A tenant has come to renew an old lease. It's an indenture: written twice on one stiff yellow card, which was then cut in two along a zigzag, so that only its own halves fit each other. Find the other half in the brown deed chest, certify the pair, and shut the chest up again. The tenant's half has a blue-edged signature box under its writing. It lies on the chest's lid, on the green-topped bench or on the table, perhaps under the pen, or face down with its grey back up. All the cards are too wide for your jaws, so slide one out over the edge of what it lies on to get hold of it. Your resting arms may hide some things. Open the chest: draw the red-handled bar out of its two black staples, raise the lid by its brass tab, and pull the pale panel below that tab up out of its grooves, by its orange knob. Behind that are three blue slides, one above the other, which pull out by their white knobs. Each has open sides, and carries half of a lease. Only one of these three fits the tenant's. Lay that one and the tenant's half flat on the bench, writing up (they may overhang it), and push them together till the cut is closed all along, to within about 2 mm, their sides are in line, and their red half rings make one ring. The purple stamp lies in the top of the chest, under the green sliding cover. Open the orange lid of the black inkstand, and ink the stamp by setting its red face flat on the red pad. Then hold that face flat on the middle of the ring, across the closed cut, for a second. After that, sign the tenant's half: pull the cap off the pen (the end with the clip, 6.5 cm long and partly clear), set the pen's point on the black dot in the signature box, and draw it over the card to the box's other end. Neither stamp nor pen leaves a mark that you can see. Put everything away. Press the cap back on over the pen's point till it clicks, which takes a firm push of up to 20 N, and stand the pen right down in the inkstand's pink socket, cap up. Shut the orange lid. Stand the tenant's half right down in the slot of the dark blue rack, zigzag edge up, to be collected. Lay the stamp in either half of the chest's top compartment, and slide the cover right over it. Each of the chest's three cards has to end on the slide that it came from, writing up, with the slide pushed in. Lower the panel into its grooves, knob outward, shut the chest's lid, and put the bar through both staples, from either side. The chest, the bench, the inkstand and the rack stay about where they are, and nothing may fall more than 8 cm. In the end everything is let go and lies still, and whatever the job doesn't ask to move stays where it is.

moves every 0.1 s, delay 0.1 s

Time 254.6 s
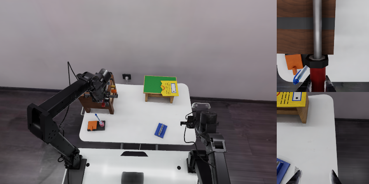C555 R569699346503568574600499496033 L449702371501598519600500494017

R493507522507512516522 L501501504502500501520
R488512531509517524513 L497491497500500502513
R485514535510519528500 L492481487497499504500
R484514534510519529500 L494475487497499503500
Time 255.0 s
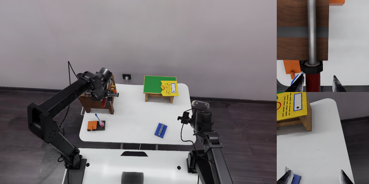C555 R566704354500563577597519484055 L450700373502597522600499494036

R486511533510519529500 L496474489499500502500
R488508531510518527500 L496485492
R488507530510517525500 L495495493
R489506528510516523500 L494501494497499502500
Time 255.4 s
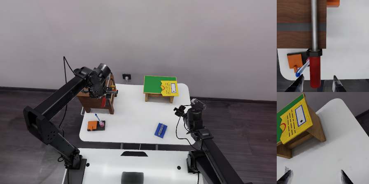C555 R560711365498556583580550468055 L451692372503597523600499493036

R489505526509515522500 L495501494498499502500
R490505525509514522500 L496500496
R490505525509514522500 L498500498
R490506526509515523500 L499501498
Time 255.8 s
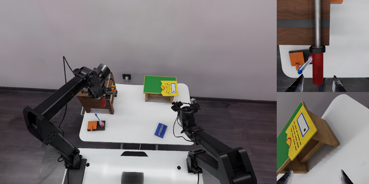C555 R555716374499549587558571460055 L450692371501598522600500494036

R490506526510515523500
R488506529511517526500
R487505532511518528500
R488504531511517527500
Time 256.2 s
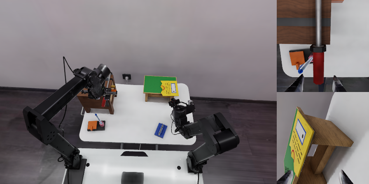C555 R550722383503542591529586459055 L449692371501598521600501494036

R490505527510516524500
R493506527506510517500
R495506530502504511500
R500503532501502505500
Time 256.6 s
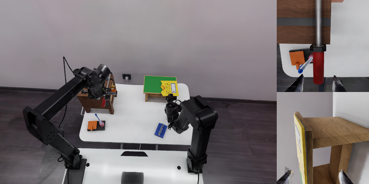C555 R545726395507535593500594465055 L449692370501598521600501494036

R504501531
R504501517
R503502505
R501503499
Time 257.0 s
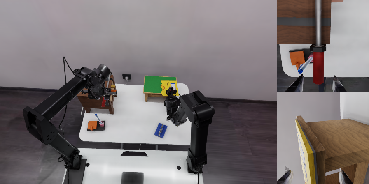C555 R546726404508534594496594466055 L449692370501598521600501494036

R500502498
R501502499
R501501499
hold
hold
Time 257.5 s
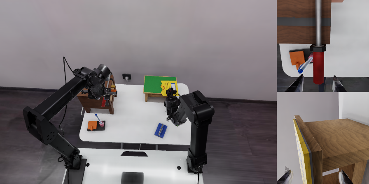C555 R546726404508535593497594465055 L449692370501598521600501494036

hold
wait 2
R500506499499500499500
R500512498
R500516497497500499500
